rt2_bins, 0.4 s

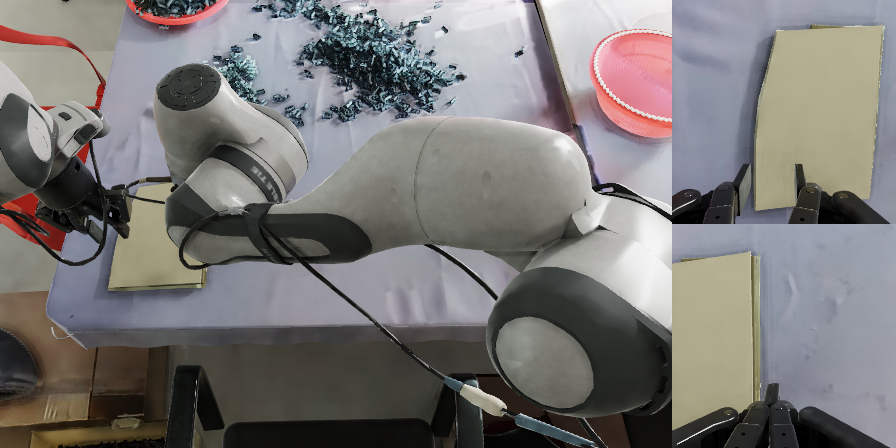R 542 197 58, 13 7 -99, 8 -99 -6, 0. L 528 356 65, 1 -22 -97, 8 -97 22, 40. Camera 19 13 871, 55 0 -83, 2 -100 2

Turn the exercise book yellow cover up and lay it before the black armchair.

0 130 129 113 128 128 129 255 131 129 112 128 128 128 142
